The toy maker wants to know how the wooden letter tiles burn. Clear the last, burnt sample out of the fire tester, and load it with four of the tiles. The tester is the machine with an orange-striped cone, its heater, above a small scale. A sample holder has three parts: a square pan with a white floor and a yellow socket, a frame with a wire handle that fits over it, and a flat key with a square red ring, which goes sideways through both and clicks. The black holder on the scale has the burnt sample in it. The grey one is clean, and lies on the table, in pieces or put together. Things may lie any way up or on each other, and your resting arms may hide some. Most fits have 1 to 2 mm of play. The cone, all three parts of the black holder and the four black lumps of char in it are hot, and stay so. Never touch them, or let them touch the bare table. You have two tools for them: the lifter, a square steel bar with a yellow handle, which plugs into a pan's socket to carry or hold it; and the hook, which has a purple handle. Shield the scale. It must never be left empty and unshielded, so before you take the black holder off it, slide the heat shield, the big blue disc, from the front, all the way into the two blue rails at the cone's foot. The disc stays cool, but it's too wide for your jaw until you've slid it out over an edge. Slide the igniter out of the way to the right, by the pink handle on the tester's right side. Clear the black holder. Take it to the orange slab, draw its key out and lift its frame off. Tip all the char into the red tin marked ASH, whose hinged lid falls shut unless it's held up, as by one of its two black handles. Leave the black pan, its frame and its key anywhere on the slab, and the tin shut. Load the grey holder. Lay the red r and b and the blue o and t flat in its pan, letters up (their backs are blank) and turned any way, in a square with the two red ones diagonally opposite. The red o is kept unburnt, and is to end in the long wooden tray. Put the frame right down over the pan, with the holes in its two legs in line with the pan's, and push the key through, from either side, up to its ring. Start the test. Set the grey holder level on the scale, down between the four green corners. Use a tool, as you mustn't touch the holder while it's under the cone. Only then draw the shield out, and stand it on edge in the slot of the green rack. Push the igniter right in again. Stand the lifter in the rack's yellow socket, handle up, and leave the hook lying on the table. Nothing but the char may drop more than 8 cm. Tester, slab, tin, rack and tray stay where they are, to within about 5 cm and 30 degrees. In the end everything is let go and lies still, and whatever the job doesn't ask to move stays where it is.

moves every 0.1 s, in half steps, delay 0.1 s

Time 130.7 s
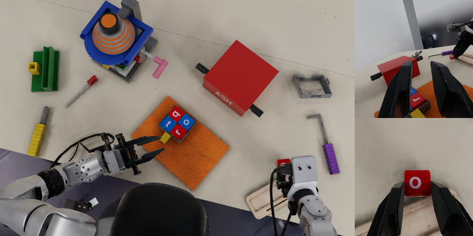C576 R561723274487573568599504515030e560672204 L491697284593475528535526410021e418685253

R496480467506472497490
R499484474505476496490
R500490472504478498490
R502494464501480498490
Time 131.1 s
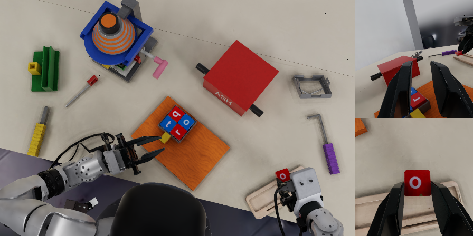C576 R559720268475570566594502534030e558667199 L491697284593475528535526410021e418685253

R502496469501484498490
R503498479501490498490
R504506486
R505512487500498500490
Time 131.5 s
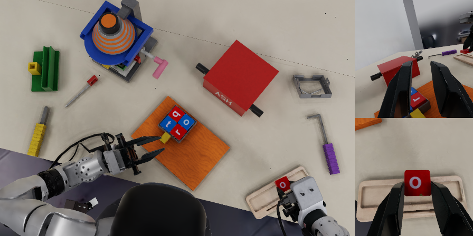C576 R558718264469570564590501543030e557666196 L491697284593475528535526410021e418685253

R505518484497498501490
R503522483497496501490
R503522483
R502518485500498500490
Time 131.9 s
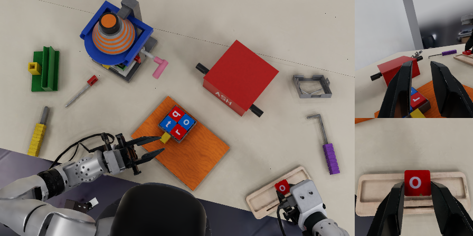C576 R558721262467570563589501546030e557666196 L491697284593475528535526410021e418685253

R503512488
R502508492
R503506495
R503506495
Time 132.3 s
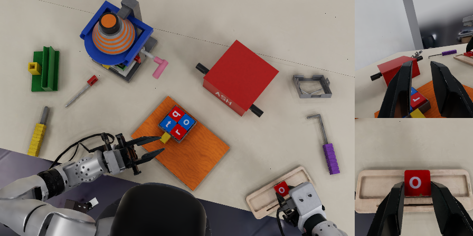C576 R558722261466570563588501547030e556667196 L491697284593475528535526410021e418685253

R503506495
R501506494
R500504496
hold
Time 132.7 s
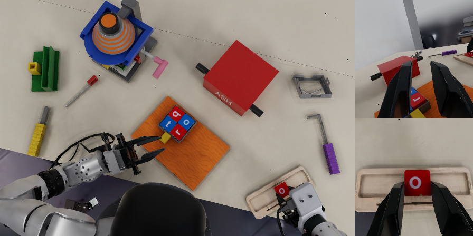C576 R558722261466570563589501546030e556667196 L491697284593475528535526410021e418685253

hold
hold
R498506499498498499490
R496512500
R494516499
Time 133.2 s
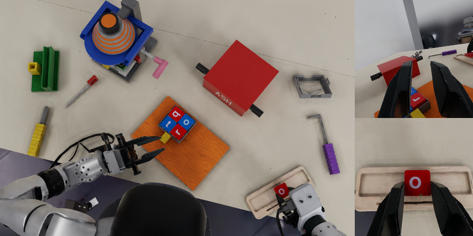C576 R558723260466571562588501547030e556668196 L491697284593475528535526410021e418685253

R494514499498498499490
R497514498
R498516499
R499512502
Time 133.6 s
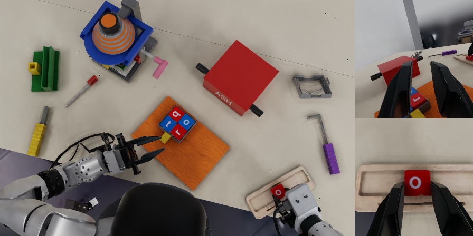C576 R557726260465571561588502548030e556669196 L491697284593475528535526410021e418685253

R500508500
hold
R500500500498500499514
R500500500498500499513
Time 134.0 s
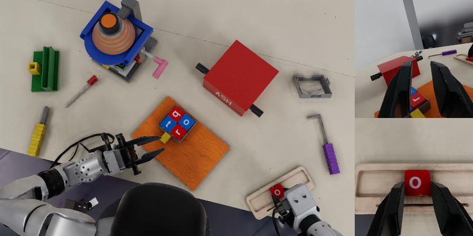C576 R557727260465571561588502548031e556670196 L491697284593475528535526410021e418685253

R500500500500500500509
hold
hold
hold
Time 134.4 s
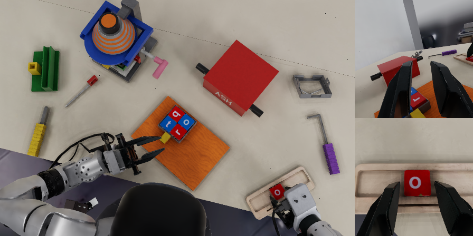C576 R557727260465571561588502548041e556669196 L491697284593475528535526410021e418685253

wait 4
R506472494
R511446486
R516438505504496486500
R519440534512490472500
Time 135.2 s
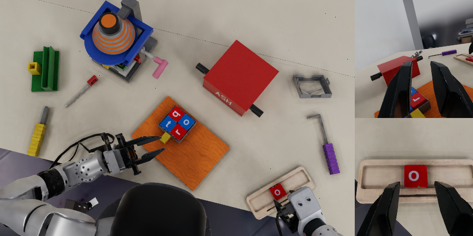C576 R559723258467573560588500548041e556666195 L491697284593475528534526410021e418685253

R522460553515486462500
R524480554515486458500
R526492555514488457481
R523494555513488459481
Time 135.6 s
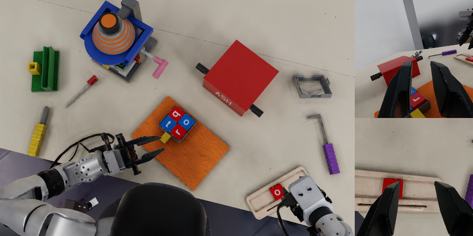C576 R563716266478574564582478554037e558663198 L491697284593475528534526410021e418685253

R521494554513488459489
R522496553511488458500
R524496554511488458500
R524496554511488458500
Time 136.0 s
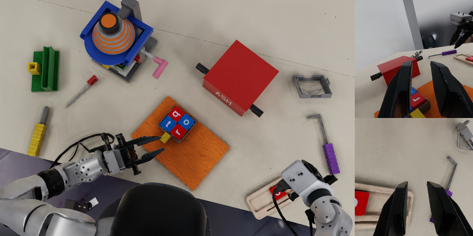C576 R567714277491572569568454557023e561663204 L491697284593475528534526410021e418685253

R528498551513488459500
R529498549511490458500
R527500548511488458500
R528502547509490457500
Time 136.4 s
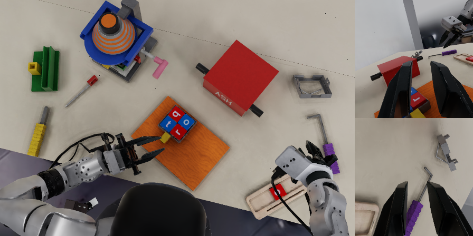C576 R571712288502566575549434557023e564662212 L491697284593475528534526410021e418685253

R530504548510488455500
R530504548509490454500
R530504548509490454500
R532500549510490452500
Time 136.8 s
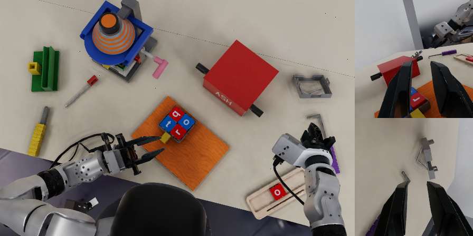C576 R575711298511558581526420554023e565667219 L491697284593475528534526410021e418685253

R529506549508490458500
R525510545508492467500
R521510540505494475500
R517506526503496483500
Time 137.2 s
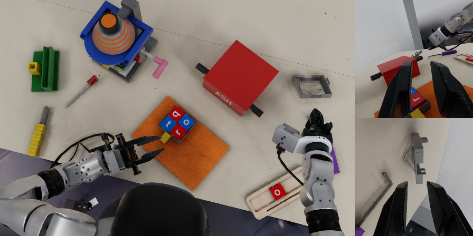C576 R579713307518551584506414550023e564674225 L491697284593475528534526410021e418685253

R511506520502498489500
R507508516501498494500
R505504519
R506502517
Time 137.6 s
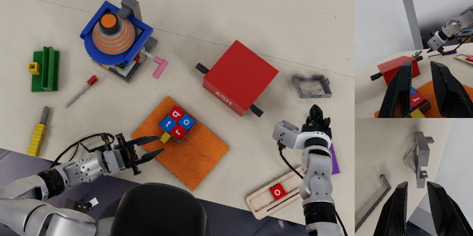C576 R580716310519550585500414551023e563677228 L491697284593475528534526410021e418685253

R506502517
R505502519
R505502519
R504498514
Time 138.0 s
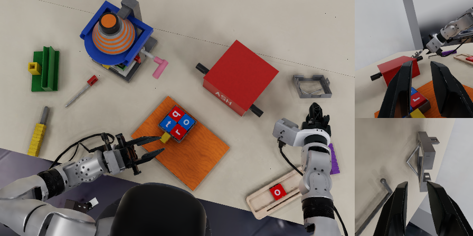C576 R581718312519550585500414551023e562678231 L491697284593475528534526410021e418685253

R502494508
R499490509
R499488509
R499488509
R499488509
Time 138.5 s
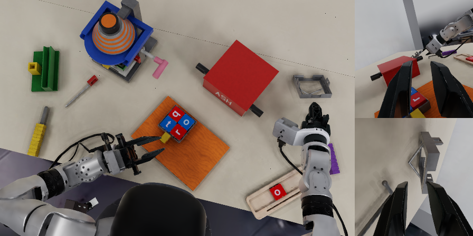C576 R581719312519550584500414551023e562679232 L491697284593475528534526410021e418685253

R499490506
R500494504
R501496503
hold
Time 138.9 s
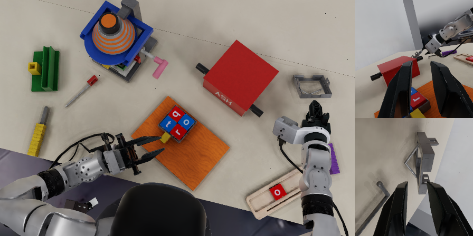C576 R581718313519549585499413550023e562679232 L491697284593475528534526410021e418685253

hold
hold
R508500507498504499500
R514498515495508497500
R518502517492510498500
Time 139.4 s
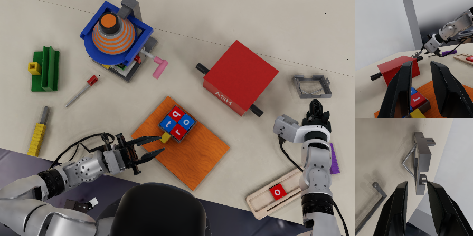C576 R581717314520549585499413550023e562679233 L491697284593475528534526410021e418685253

R517510515492508498500
R512514512496504500500
R509514512
R507514511
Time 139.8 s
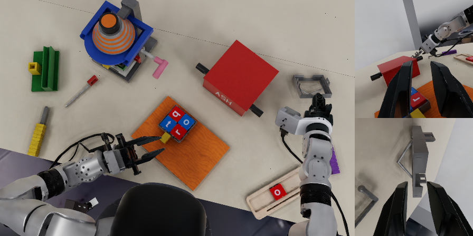C576 R584718318523551583500415552023e560679237 L491697284593475528534526410021e418685253

R506514513
R505510508
R501506503
hold
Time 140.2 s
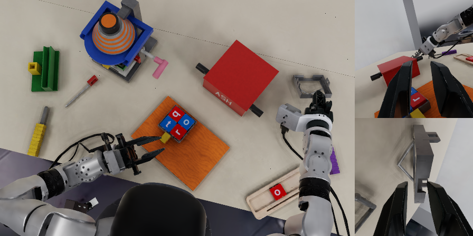C576 R585720320523551583500415552023e559680240 L491697284593475528534526410021e418685253

hold
R497502501500500500477
R497502501500500500477
R497500501500500500491
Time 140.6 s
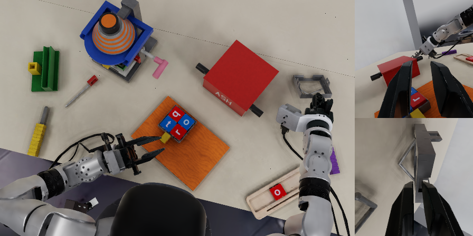C576 R585720319524551583500415553006e559680240 L491697284593475528534526410021e418685253

hold
hold
hold
R501490498
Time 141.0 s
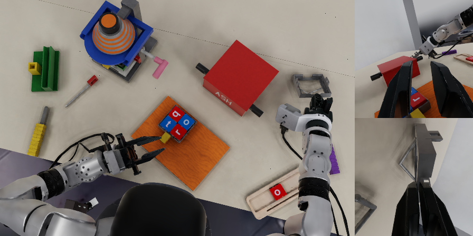C576 R584720320524551583500415552003e559680240 L491697284593475528534526410021e418685253

R500476500
R500466500
R505460499
R503472499
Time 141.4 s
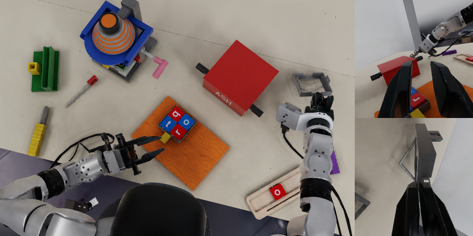C576 R584716320523551582499415553003e560679240 L491697284593475528534526410021e418685253

R503486499
R505496499
R508496498
R508496498
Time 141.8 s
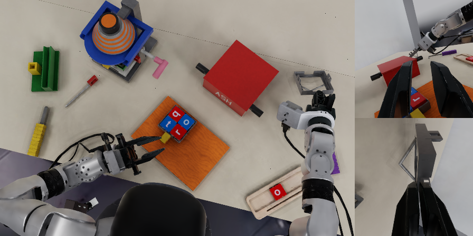C576 R584714320523551583499415553003e561678239 L491697284593475528534526410021e418685253

R508496498
R505496499
R504496498
R503498499
